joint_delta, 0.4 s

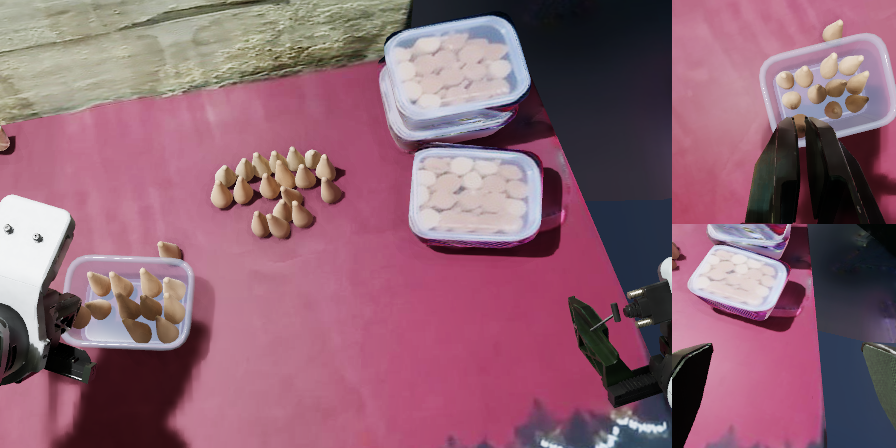R joints -27 -7 -21 -33 -49 69 79, 306 -205 144, 77 23 -60, 29 -96 1, 82. L joints -37 63 -12 -7 -81 72 19, 302 213 90, 48 -14 -87, -28 -96 0, 6. Camera 115 3 746, 37 1 -93, 2 -100 0

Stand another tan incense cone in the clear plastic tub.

L520498486507538468469495
